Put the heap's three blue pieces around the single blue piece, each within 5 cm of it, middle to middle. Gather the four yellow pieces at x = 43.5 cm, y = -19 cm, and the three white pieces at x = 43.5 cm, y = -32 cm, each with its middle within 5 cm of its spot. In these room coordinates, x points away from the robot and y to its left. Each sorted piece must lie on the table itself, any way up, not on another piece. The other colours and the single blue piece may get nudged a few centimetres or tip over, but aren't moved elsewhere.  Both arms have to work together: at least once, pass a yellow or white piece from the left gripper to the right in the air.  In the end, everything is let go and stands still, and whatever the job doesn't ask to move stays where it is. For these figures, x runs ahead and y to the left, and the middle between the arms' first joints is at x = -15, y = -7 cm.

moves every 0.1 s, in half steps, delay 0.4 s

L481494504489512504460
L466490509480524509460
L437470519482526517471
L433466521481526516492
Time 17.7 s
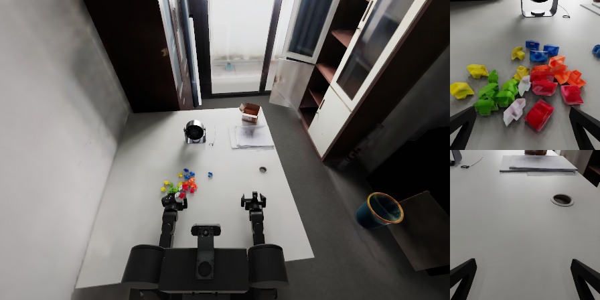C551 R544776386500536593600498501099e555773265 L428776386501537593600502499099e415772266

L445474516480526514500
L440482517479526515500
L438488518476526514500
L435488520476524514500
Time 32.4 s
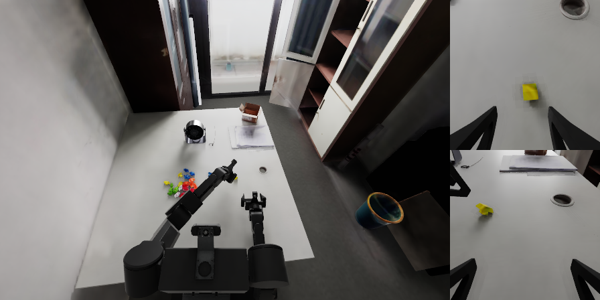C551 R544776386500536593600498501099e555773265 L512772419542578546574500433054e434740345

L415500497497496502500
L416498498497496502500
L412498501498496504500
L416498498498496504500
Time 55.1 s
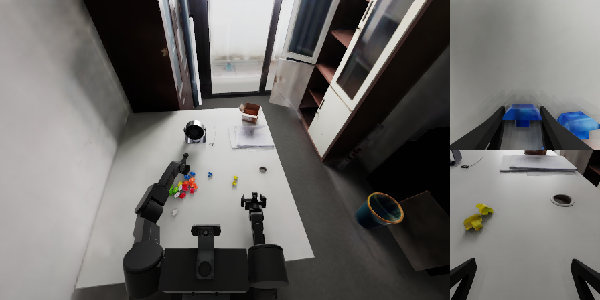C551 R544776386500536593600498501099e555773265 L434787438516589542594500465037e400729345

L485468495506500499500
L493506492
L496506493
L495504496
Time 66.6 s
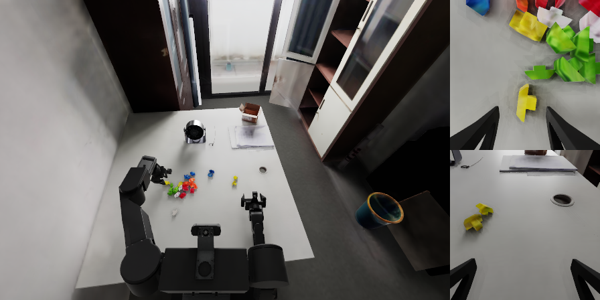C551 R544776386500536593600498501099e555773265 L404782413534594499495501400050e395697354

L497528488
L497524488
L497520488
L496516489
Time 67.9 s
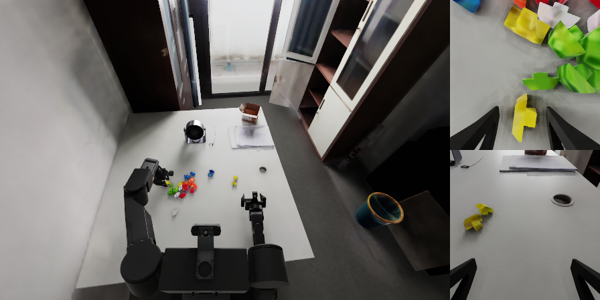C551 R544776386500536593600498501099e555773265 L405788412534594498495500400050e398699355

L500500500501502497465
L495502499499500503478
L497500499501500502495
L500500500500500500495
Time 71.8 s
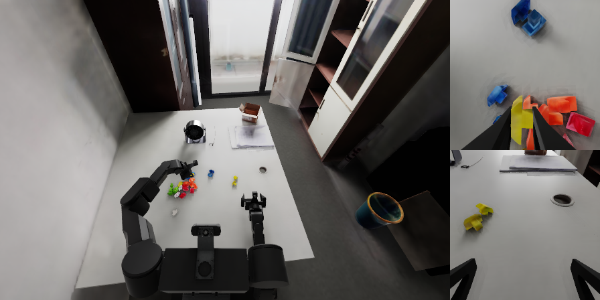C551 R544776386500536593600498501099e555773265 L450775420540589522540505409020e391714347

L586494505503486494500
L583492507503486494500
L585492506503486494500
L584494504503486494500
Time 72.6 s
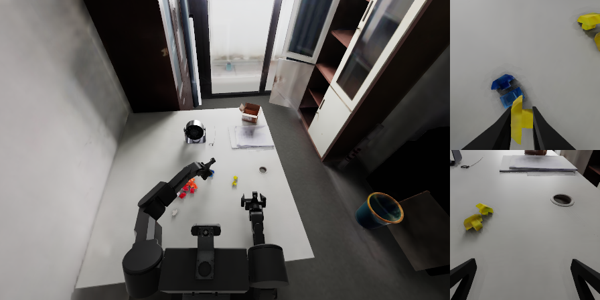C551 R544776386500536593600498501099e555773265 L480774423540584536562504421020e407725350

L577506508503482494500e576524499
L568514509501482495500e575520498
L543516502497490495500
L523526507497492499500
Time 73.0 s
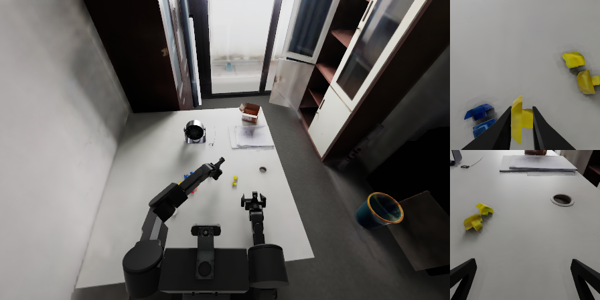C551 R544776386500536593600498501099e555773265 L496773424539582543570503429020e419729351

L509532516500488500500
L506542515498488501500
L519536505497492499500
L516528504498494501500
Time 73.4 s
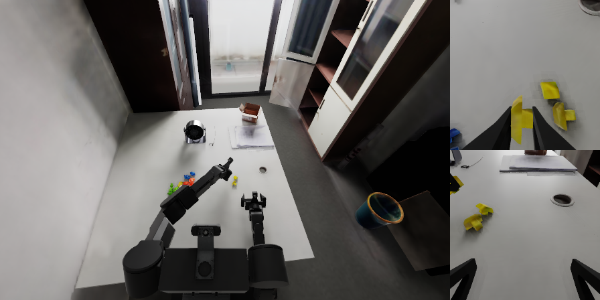C551 R544776386500536593600498501099e555773265 L509774424540579547576501435020e431732351

L505524504
L496524505
L496524505
L498524504
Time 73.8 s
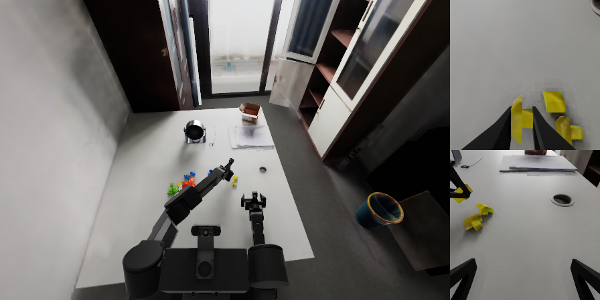C551 R544776386500536593600498501099e555773265 L511780426538578549579500439020e435733351

L502522503
L501518502
L498514501
L500508500
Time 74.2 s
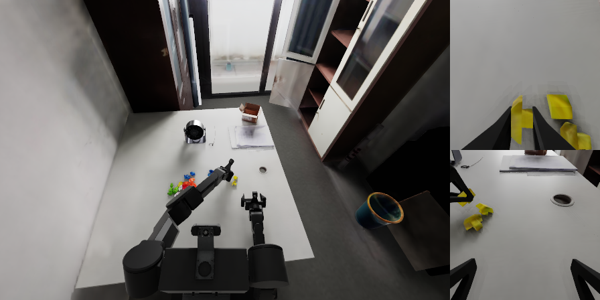C551 R544776386500536593600498501099e555773265 L511783428537578550581500441020e437733351

L500506500
L502506499
L500506500
L502504499
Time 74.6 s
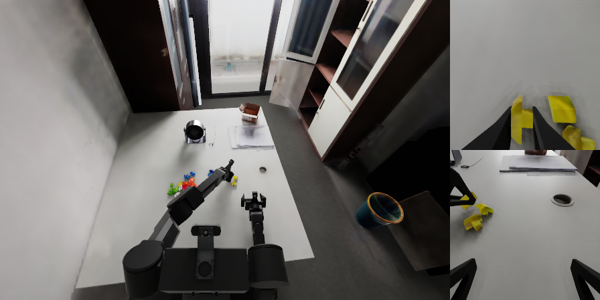C551 R544776386500536593600498501099e555773265 L511784428537578550581500441020e439733351

hold
hold
hold
L500502500500500500514
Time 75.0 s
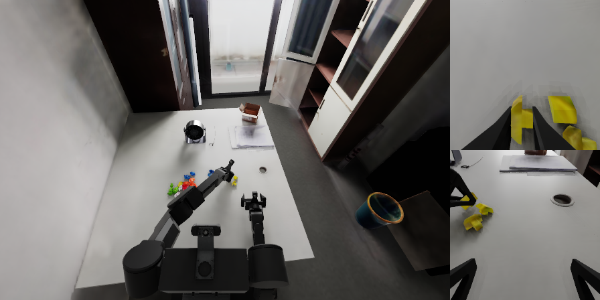C551 R544776386500536593600498501099e555773265 L511785428536579550581500441020e439733351

L500500500500500500514
L500500500500500500510
hold
hold
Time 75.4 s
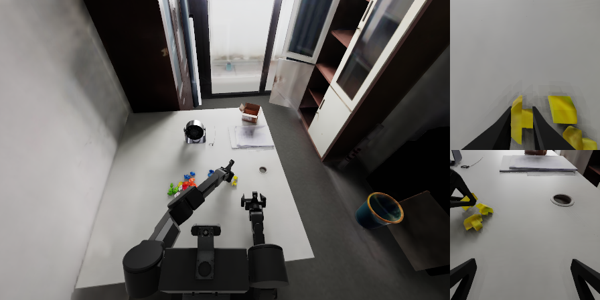C551 R544776386500536593600498501099e555773265 L512785428536579550581500441022e439733351

hold
hold
L499486503
L499472503
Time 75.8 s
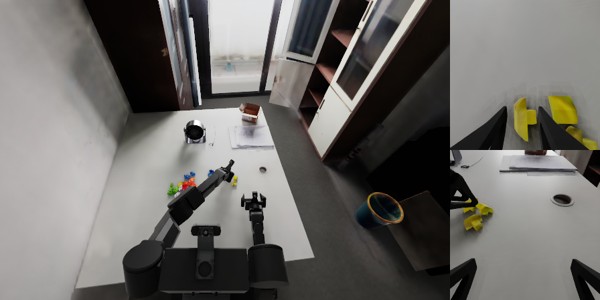C551 R544776386500536593600498501099e555773265 L512785428536579550581500441033e439733351

L488436488
L478402474
L451418484505498497531
L427458499499492498531
L423484503494490501519
L419486504494490501500
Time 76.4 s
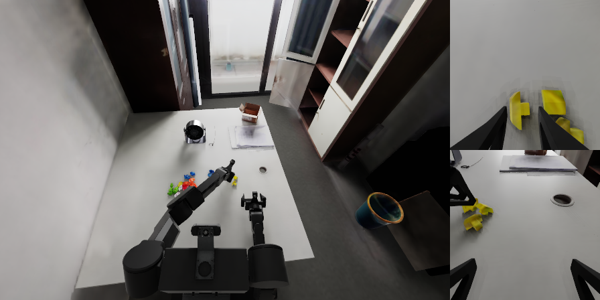C551 R544776386500536593600498501099e555773265 L512780425534581548581500441033e437733350

L420480503494490501500
L425480502494490501500
L423482503493490500500
L422482502493490500500
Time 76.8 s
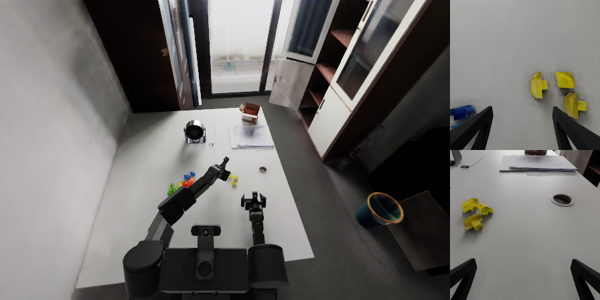C551 R544776386500536593600498501099e555773265 L500773423531583547583501444063e426734349

L420480503494490501500
L420482503494490501500
L420480503494490501500
L423478503494490501500
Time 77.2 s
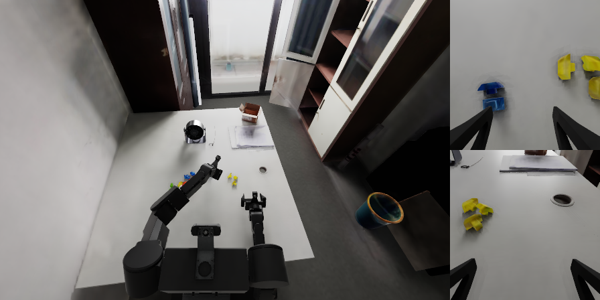C551 R544776386500536593600498501099e555773265 L486771423525586544586501450064e417733348

L420476505494490501500
L420474505494490501500
L422472506496490500500
L423472511497490502500
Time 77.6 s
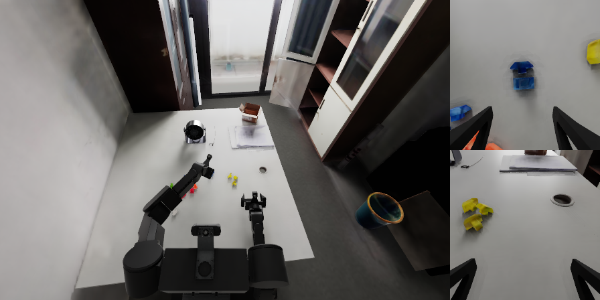C551 R544776386500536593600498501099e555773265 L472770422520590540589501455064e409732346

L428472512498490501500
L435474512498490501500
L443478510498492501500e463466501
L464490514e475468505
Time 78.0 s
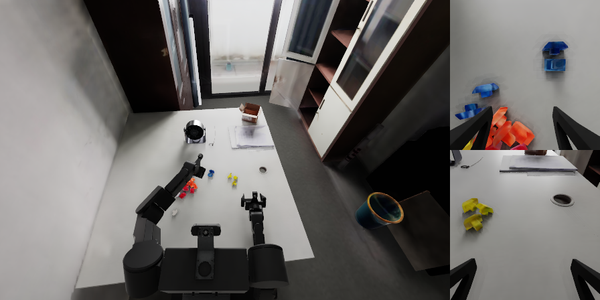C551 R544776386500536593600498501099e555773265 L458770421514593535592500461064e401730344

L472500519
L482512513
L486512508
L488510507497498499500
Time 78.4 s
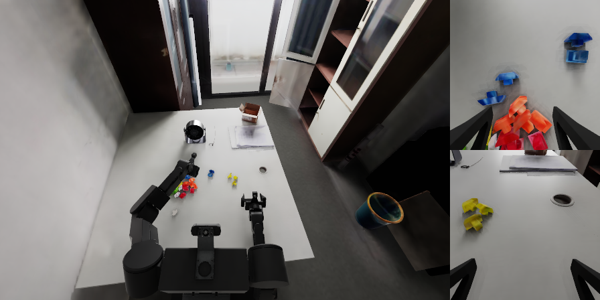C551 R544776386500536593600498501099e555773265 L449769422513594533594500465064e396728343

L488510507
L491510508e497484506
L495508507e498484508
L489498509
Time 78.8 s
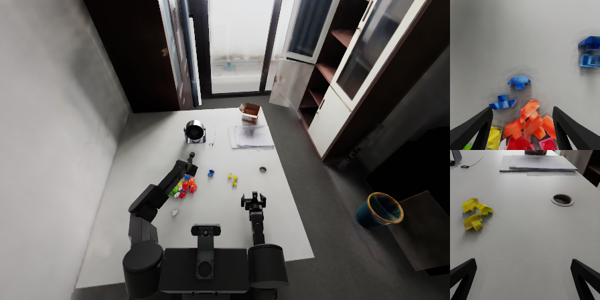C551 R544776386500536593600498501099e555773265 L446771424511594534594502466064e395726344

L490488511
L492486510
L493486509
L494488506
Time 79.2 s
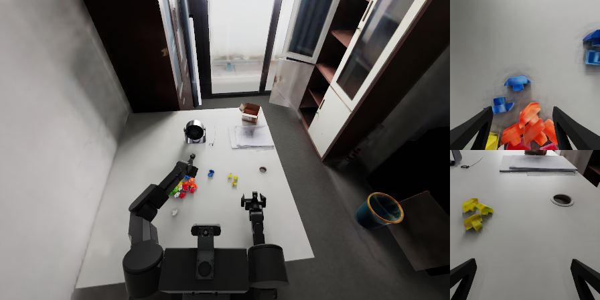C551 R544776386500536593600498501099e555773265 L446775424511594532594501465064e396725345

L495494503
L496498500
L494498501
L496498500
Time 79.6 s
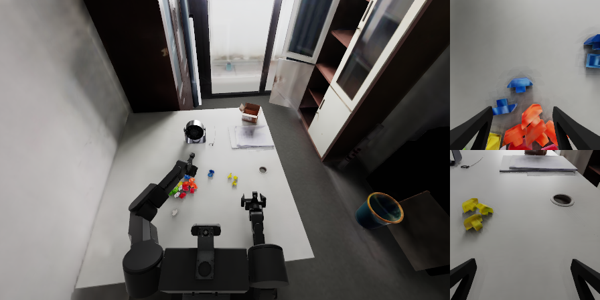C551 R544776386500536593600498501099e555773265 L446774425511594533594501466064e396724345

L496498500
hold
hold
hold
L502518508500500500486
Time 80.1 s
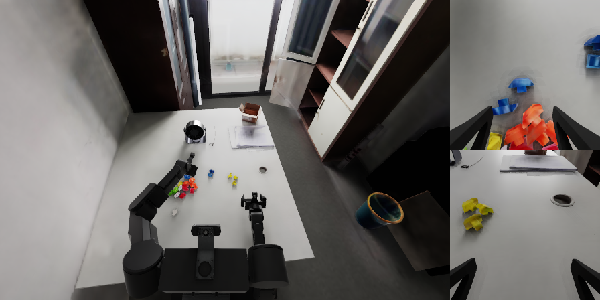C551 R544776386500536593600498501099e555773265 L445774425511594533594501466064e395724345

L504538514500500500486
L503536510496498500492
L514538504
L524536505
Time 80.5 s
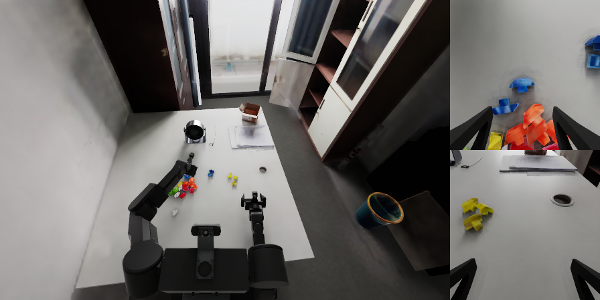C551 R544776386500536593600498501099e555773265 L445774426511594533594501466061e395724345

L518532503
L514530501
L513528502
L516526500
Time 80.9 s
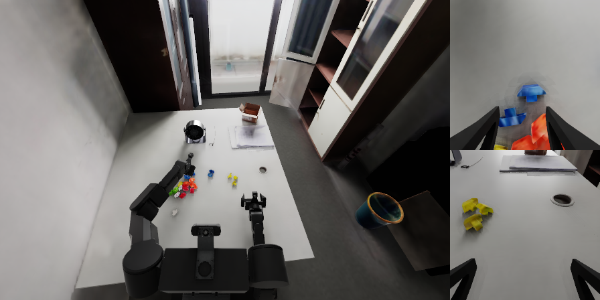C551 R544776386500536593600498501099e555773265 L443779428511594534595501467049e397724346

L516524500
L517524502
L515524503
L514522496
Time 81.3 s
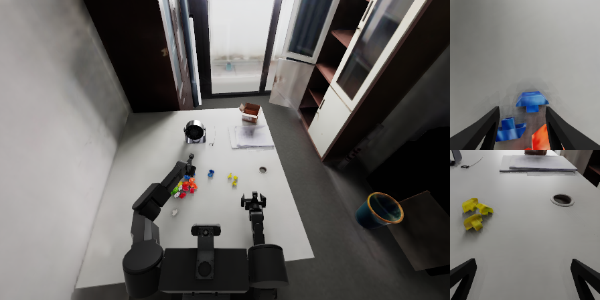C551 R544776386500536593600498501099e555773265 L443783430511594533595501468049e400725347

L512526493
L510526494
L511528491
L510526489
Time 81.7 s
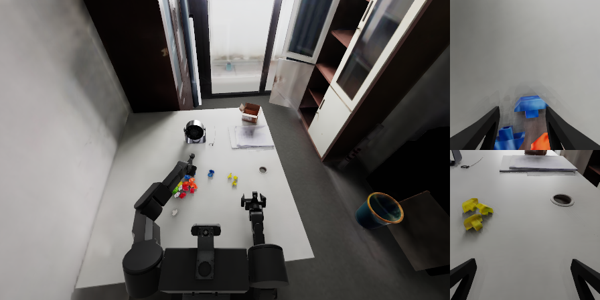C551 R544776386500536593600498501099e555773265 L444784431511593534595500467049e401725348

L509526488
L509526488
L509526488
L509526488
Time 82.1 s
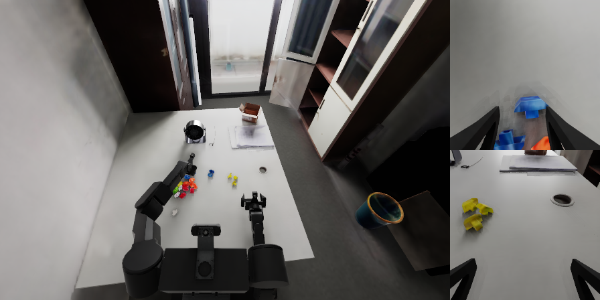C551 R544776386500536593600498501099e555773265 L444784432512593535595500467049e402725348

L508526486
L505526485
L501524486
L499524487
L496524486
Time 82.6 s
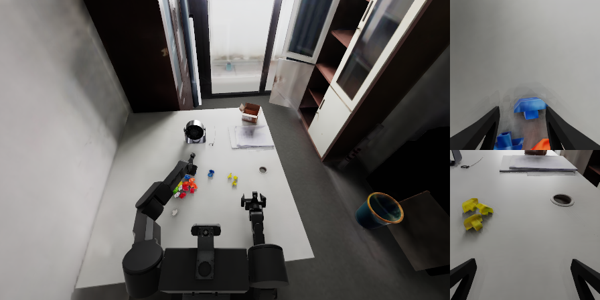C551 R544776386500536593600498501099e555773265 L445784433512593535595500467049e403725348

L493522488
L495508496
L500488507
L500488507
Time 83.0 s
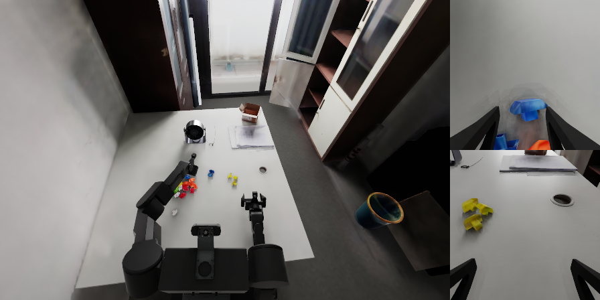C551 R544776386500536593600498501099e555773265 L447785432512593534594500467049e404725349

L500488507
L500488507
L501488506
L501488506
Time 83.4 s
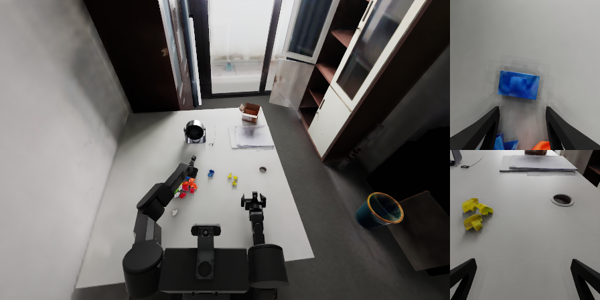C551 R544776386500536593600498501099e555773265 L446789430511594532594500467049e404726348

L501488506
L501488506
L501488506
L503472510
L504458514
L505446516511510496519
L503432521518518492519
L491434519521520492510
L485442518520518491500
L493460511512510493500
L499472510507502496500
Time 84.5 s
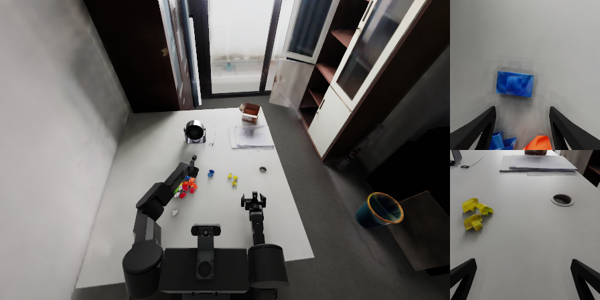C551 R544776386500536593600498501099e555773265 L447786430513594532593500462062e402725348

L507478508
L507478508
L504480507
L504480507
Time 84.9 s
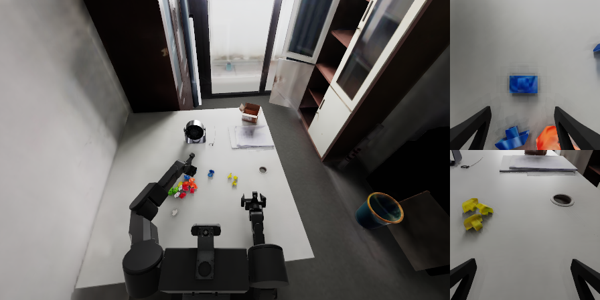C551 R544776386500536593600498501099e555773265 L444780432519590538589501454067e397724346

L502482508
L499486505
L498494504
hold
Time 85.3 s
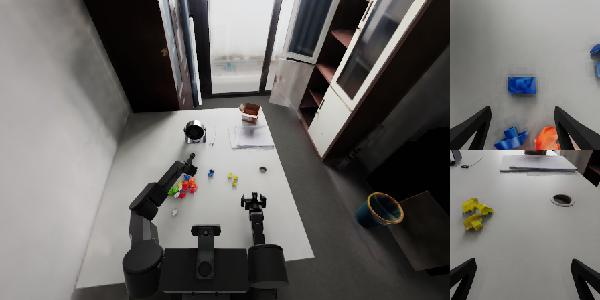C551 R544776386500536593600498501099e555773265 L445779432520590539588501453067e397723346

hold
hold
L506516510
L509530520
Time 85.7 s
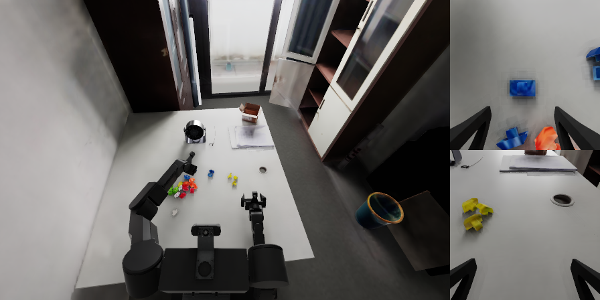C551 R544776386500536593600498501099e555773265 L445777433521589540588501453067e396723346

L505532516
L514534508
L515532505
L510532506
L509528507
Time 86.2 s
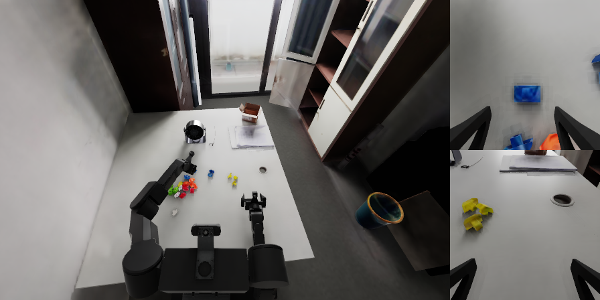C551 R544776386500536593600498501099e555773265 L445779435521588542589500454067e398723347

L509524507
L509522507
L507522505
L508518502
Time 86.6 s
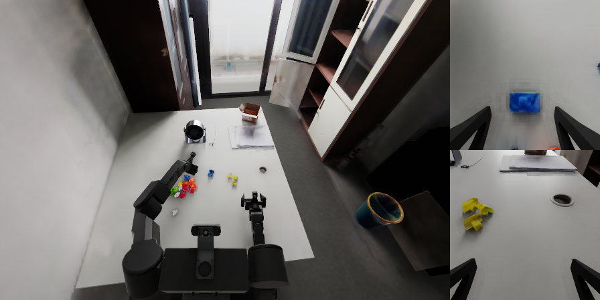C551 R544776386500536593600498501099e555773265 L446783437522588541589499454067e401723349

L505516501
L508516502
L508514502
L509510499
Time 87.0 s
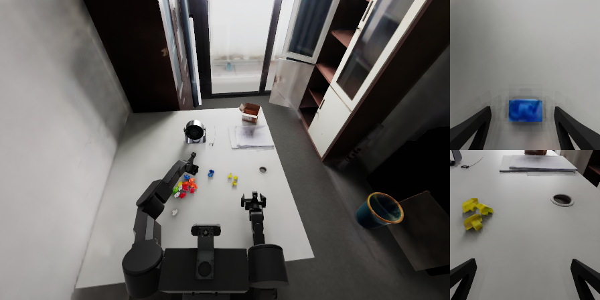C551 R544776386500536593600498501099e555773265 L447785438522588541589499454067e404723350

L508508498
L506506499
L506508499
L506508499
